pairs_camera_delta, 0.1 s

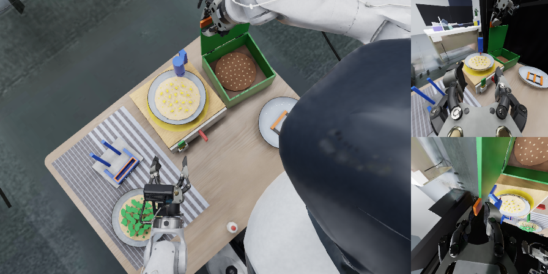R 4 -309 933, -43 -8 90, 44 85 29, 23. L -90 59 908, 2 -98 20, 100 2 -1, 63. Camera 1134, 0 -20 -98

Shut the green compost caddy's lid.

R: position x=+18 y=+28 z=+1 rotation rx=+3.6 ry=-1.8 rz=+0.4 grip=-2 | L: position x=+0 y=+0 z=+0 rotation rx=+0.0 ry=+0.0 rz=+0.1 grip=+1
